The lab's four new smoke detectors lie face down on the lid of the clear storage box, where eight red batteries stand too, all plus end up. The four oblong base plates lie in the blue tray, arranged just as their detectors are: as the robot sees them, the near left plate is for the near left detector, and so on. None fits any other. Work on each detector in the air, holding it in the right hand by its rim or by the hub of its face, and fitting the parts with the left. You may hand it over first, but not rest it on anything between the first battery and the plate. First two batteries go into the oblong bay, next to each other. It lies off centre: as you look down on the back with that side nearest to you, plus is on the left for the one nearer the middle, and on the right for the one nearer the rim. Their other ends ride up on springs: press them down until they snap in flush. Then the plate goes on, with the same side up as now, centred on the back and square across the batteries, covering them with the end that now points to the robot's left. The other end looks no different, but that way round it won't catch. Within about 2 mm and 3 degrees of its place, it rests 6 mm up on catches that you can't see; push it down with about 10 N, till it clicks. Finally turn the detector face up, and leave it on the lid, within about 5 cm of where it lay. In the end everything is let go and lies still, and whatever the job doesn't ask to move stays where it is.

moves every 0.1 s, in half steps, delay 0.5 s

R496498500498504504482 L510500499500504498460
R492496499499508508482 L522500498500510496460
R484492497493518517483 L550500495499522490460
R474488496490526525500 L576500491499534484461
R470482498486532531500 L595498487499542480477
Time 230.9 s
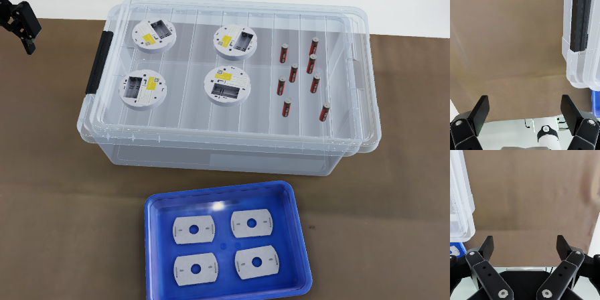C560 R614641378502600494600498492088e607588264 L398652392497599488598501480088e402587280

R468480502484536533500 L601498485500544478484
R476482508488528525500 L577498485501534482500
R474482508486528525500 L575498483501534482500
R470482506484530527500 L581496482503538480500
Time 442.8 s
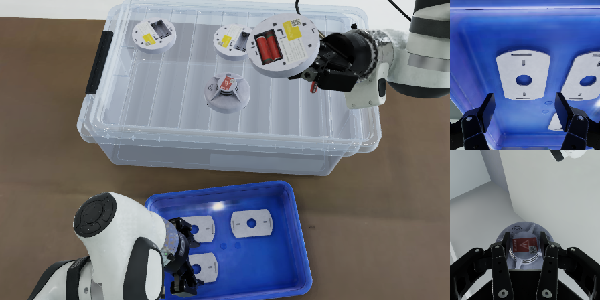C560 R518613350424455453557489419045e599594281 L485721309535594504489500599076e422599215

L502528502
L504532506
L507532508
L509528507498498494500
L511524507498500494500
L513518507497500492500
L515514507497500492500
L515510507497502492500
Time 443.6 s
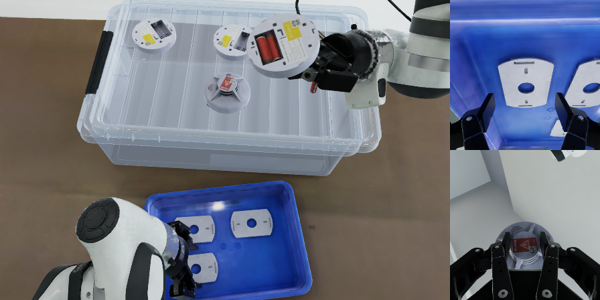C560 R518613350424455453557489419045e599594281 L484724309533594505489498599076e422600215

L515508507497502492500
L515508507497502492490
L517506507497502492490
L514508503496502494490
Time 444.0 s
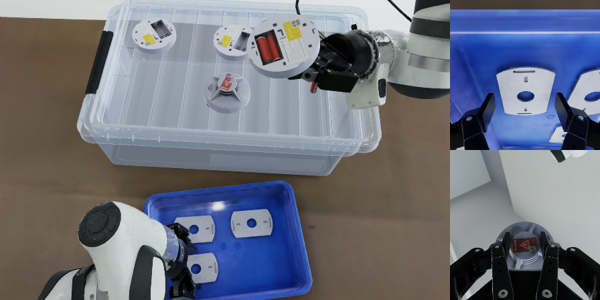C560 R518613350424455453557489419045e600594281 L483726309532594506487498599076e424599216

L514506499496502496500
L512506495
L510504495
L504502496
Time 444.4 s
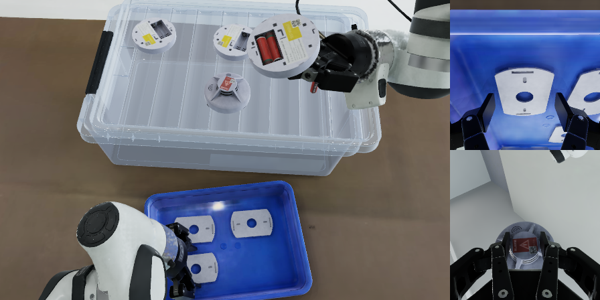C560 R518613350424455453557489419045e600594281 L483726309533594506487498599071e424598217

L500502494
L496502496
L496502496
L494502496500500502460
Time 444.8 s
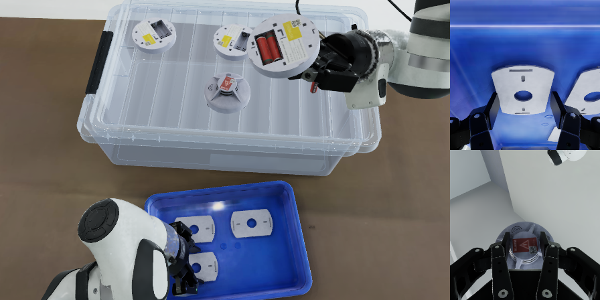C560 R518613350424455453557489419045e600594281 L485727310536593505488500599066e425596222

L496502496500500502460
L494502496500500502460
L490504497500500502460
L490504497500500502460
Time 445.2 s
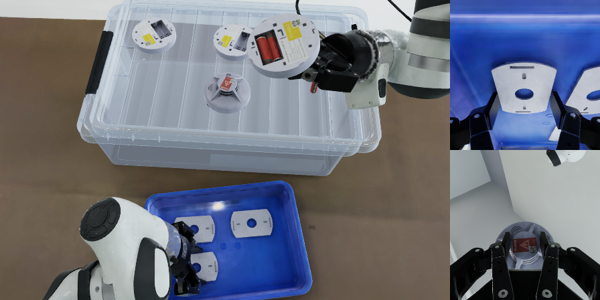C560 R518613350424455453557489419045e600594281 L486727310536593504488500599066e425596223

L490504497500500502460
L490504497
L490504497
L490504497
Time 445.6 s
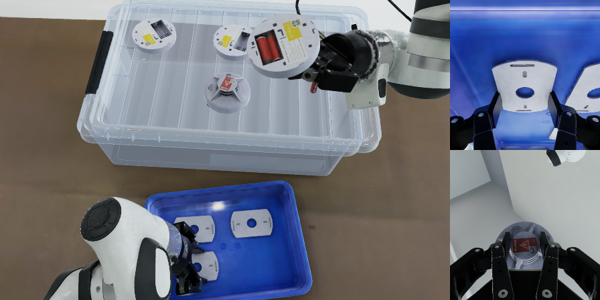C560 R518613350424455453557489419045e600594281 L486727310536593504488500599060e425596223

L490504497
L490498497
L490492497
L490470497
L488448497
L488408497
L490372503
L492342507506496500490
L488328505508496499490
L487324513508494497490
